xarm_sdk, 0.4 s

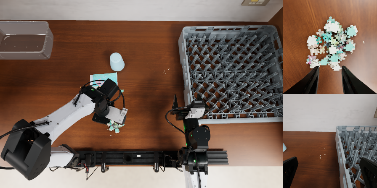R 246 -240 176, 99 5 -9, 5 -100 -2, 94. L 184 100 55, -12 -7 -99, -96 27 10, 35. Camera 32 -45 885, 30 -1 -95, 0 -100 1
right.set_servo_cartesian([246.4, -240.1, 175.7, -170.4, -84.8, -6.8])
right.set_gripper_position(850)
left.set_servo_cartesian([184.4, 99.5, 54.7, 174.5, -6.0, -105.0])
left.set_gripper_position(321)

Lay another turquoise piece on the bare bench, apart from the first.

right.set_servo_cartesian([246.4, -240.1, 175.8, -170.1, -84.8, -7.1])
left.set_servo_cartesian([173.7, 101.7, 48.4, 173.0, -6.4, -105.9])
left.set_gripper_position(322)
